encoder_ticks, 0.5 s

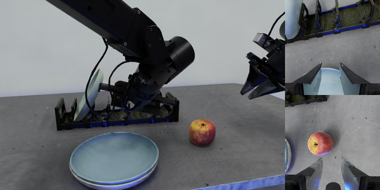R joints -21 74 58 -59 -35 -13, 272 -299 148, 39 46 -80, 4 -88 -48, 26. L joints -62 104 73 -35 -49 -38, 302 4 123, 78 10 -62, -9 -96 -26, 26. Camera -213 88 314, 93 -21 -29, -22 -98 0
1804,2890,2708,1377,1647,1898,26,1345,3230,2884,1652,1495,1612,26

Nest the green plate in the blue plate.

1983,2835,2649,1470,1793,1972,53,1703,3129,2946,1694,2033,1889,26
